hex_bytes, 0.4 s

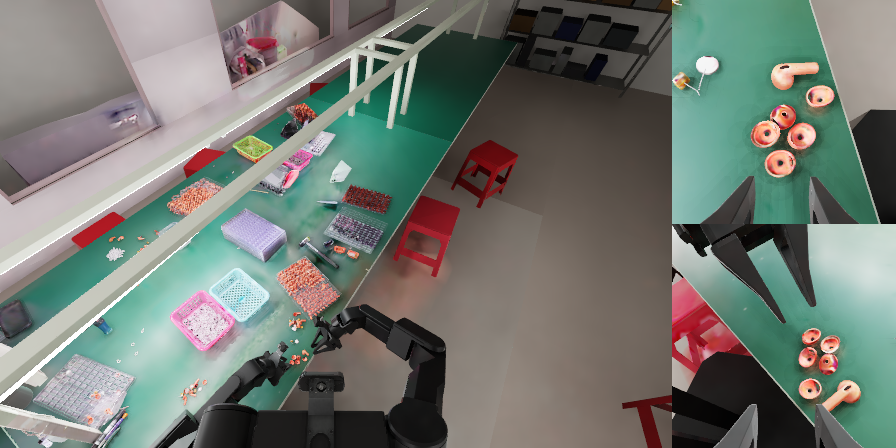R -63 1143 400, -75 47 -46, -30 37 88, 28. L -166 1178 357, 52 75 40, 69 -10 -71, 27. Camera 1215, 1 75 66, 100 -1 0

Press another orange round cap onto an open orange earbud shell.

800800800800800800B748157F5880800800800B92
